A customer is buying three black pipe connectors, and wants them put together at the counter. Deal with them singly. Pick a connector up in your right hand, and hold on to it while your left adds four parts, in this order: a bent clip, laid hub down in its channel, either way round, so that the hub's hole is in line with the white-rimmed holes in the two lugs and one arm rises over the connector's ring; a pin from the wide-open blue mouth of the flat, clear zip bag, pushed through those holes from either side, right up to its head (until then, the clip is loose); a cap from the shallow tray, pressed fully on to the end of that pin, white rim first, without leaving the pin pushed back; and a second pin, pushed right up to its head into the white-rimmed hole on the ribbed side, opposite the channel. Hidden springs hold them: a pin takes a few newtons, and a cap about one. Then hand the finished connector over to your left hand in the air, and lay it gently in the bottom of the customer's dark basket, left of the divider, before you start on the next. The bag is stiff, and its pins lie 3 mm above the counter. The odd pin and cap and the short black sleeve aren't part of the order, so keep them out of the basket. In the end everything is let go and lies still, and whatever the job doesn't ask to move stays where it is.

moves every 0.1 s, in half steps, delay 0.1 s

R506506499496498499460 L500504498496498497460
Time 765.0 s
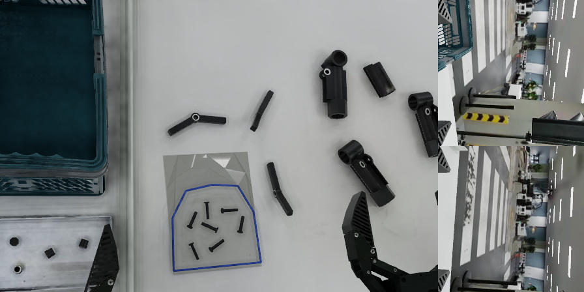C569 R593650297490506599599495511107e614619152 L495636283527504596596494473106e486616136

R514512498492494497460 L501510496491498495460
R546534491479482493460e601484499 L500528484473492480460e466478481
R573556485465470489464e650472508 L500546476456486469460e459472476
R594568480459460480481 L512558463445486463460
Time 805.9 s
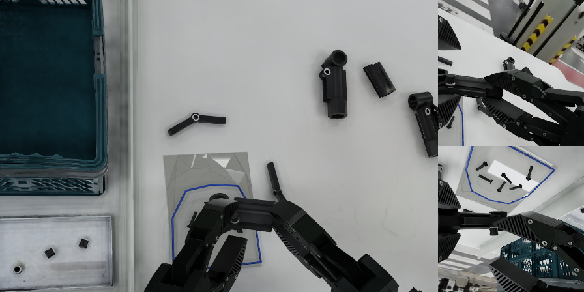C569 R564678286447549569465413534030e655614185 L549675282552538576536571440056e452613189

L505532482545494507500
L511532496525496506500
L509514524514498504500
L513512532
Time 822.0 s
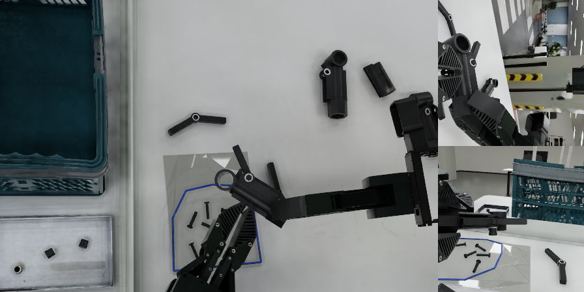C569 R564682287407536488534593514030e622612233 L555683288546517587588502453007e473625184

L496500497
L496500497
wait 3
L498500498500500500514
L498500498500500500507
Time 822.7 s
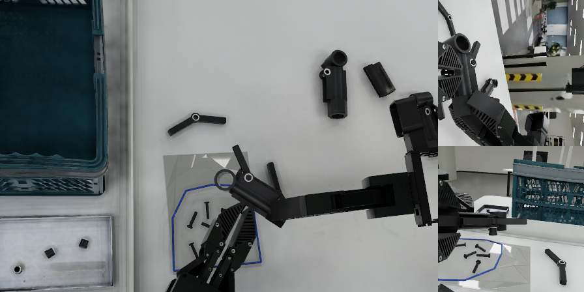C569 R563682287407536488534593514030e622612233 L554683288546517587588502453008e473625184

L499502496500500500505
L499502492
L496510487
L492516485
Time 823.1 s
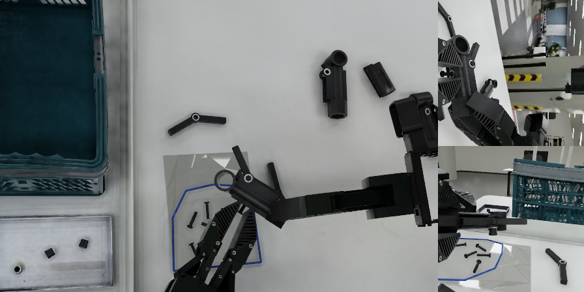C569 R563682287408536488534593514030e622612233 L554683288546516587588502453014e473625184

L494528485
L498536486
L502528488
L501520492
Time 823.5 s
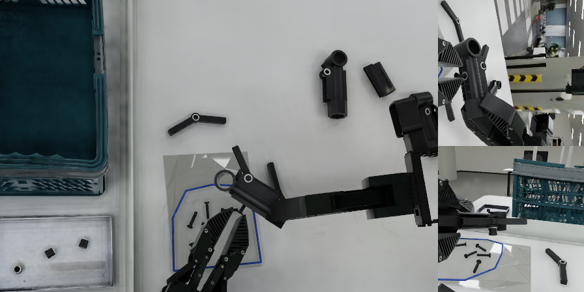C569 R563682287408536488534593514030e622612233 L552687286546516588589502454014e475626183

L505508497500500500487
L506504499500500500487
L509498505500500500492
L510496512
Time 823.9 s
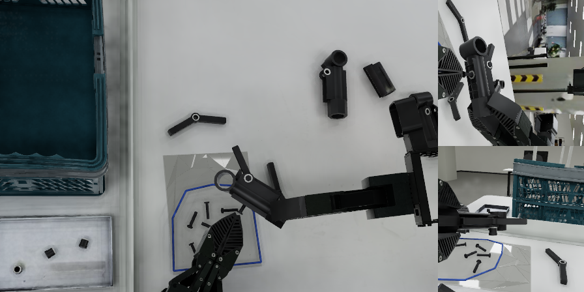C569 R563682287408536488534593514030e622612233 L552689286545516588589502454000e476626184

L512494516
L511492518
L512492516
L512492516
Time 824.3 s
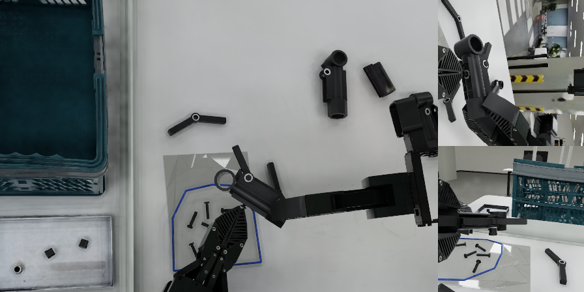C569 R563682287407536488534593514030e622612233 L554688288545517588589502454000e477627185

L508494511
L507494509
R496500497 L505494507
R496500497 L503494507
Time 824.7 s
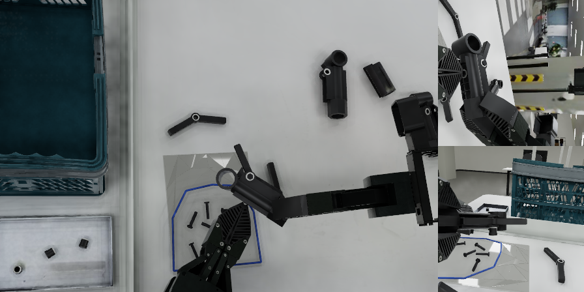C569 R564682288408536489535593514030e622612233 L555688289545517587589502454000e477627185

R495500495 L503494507
R495500495 L503494507
R495500495 L503494507
R495500495 L503494505
R495500495 L503494505
R495500495 L503494505
R495500495 L498498498
R495500495 L496500489
R500500498504494499490 L486506474
R508498501509490497490 L480512461498502502500
R532490519525476496490 L484500473495508509540
R548484531541462494490 L493480493492512513540
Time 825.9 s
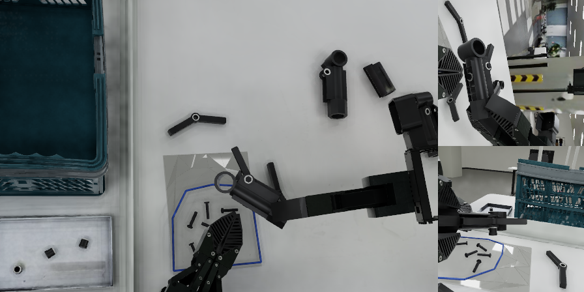C569 R565682287409537485534592521030e622611234 L552689285546518587588503453003e473625184

R561482541552454490490 L500452512491518517540
R564480542558448490490e536458532 L504442517489522521521
R566478542560446491490e536458530 L503442523489524523510
R573484541561446487490 L503448523488526525500
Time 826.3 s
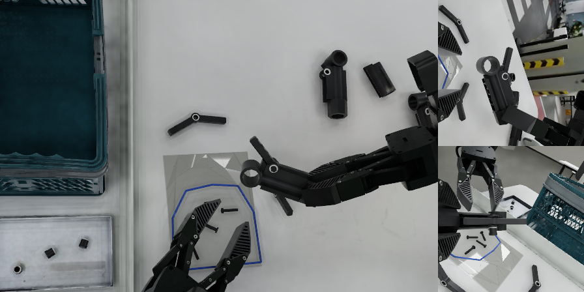C569 R576678295418550472523574564030e627604240 L550683287553533578581510442044e459619186

R546490543564442489490 L498468524488524527500
R527492547568436490490 L498482524490524525500
R498502540564440489490 L501494522491522521500
R481512536562446489490 L499502522491518521500
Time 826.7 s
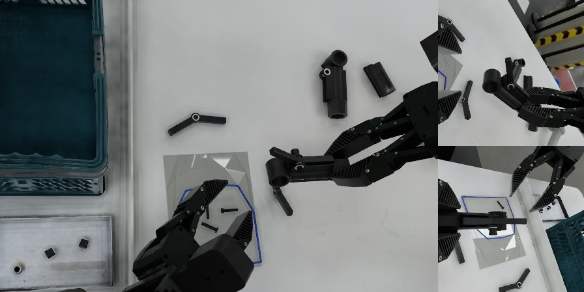C569 R584677303436570468492535593030e630600244 L549679291558550565567517427046e453613196

R467514529560446491490 L511512524494512513500e519502533
R466514527558444492490 L526516528497506506500e534516527
R468514526552450492490 L526528526
R468510526548456493490 L526528528
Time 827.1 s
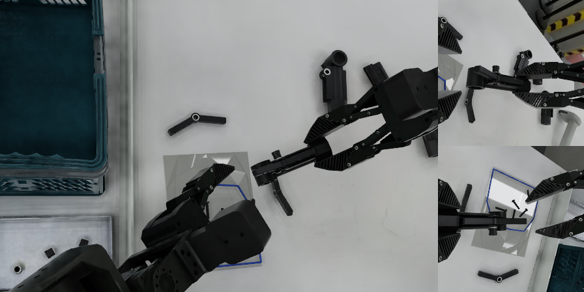C569 R578680309452585480456496590030e630599244 L552681296558557559560519422046e456613203

R477506517531470497490 L518520515
R490500511516484498490 L510510503
R499498508508494499490 L502506500
R499498504 L502504498
